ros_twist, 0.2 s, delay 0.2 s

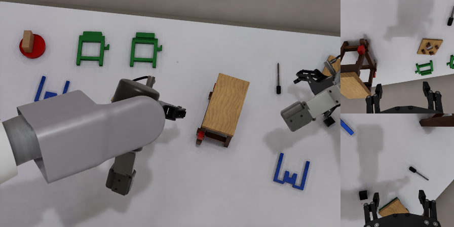R 601 -202 77, 19 21 -96, 68 68 28, 72. L 500 108 155, 44 -7 -90, 18 98 1, 72. Camera 188 36 993, 33 5 -94, 16 -99 0

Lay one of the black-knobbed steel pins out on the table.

right_twist: {linear: {x: 0.066, y: -0.081, z: -0.042}, angular: {x: -0.81, y: -0.54, z: 0.64}}
right_gripper: {position: 0.072}
left_twist: {linear: {x: -0.015, y: 0.202, z: -0.174}, angular: {x: 0.03, y: 0.45, z: 0.08}}
left_gripper: {position: 0.072}
